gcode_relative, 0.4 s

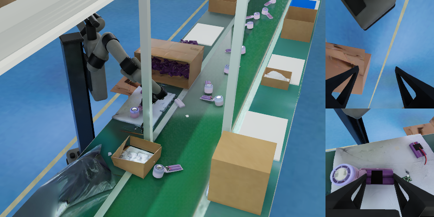R 274 -234 56, -37 61 -70, 85 52 1, 66. L 111 421 7, 0 1 -100, -82 57 0, 89. Base. Camera -435 -2118 1449, 33 74 -58, 91 -40 0

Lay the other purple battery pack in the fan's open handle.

T1 G91 G1 X-1.2 Y2.1 Z-2.1 A0.1 B0.2 C-0.2 S54.9
